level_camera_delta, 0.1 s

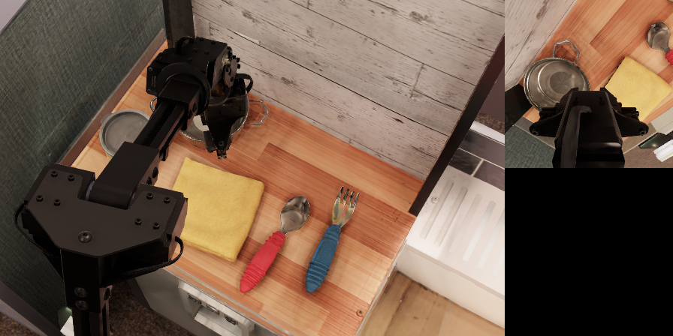R -43 780 394, 0 100 1, 20 1 -98, 26. Camera 835, 0 91 41, 100 0 0

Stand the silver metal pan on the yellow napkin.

R500500500501500500499
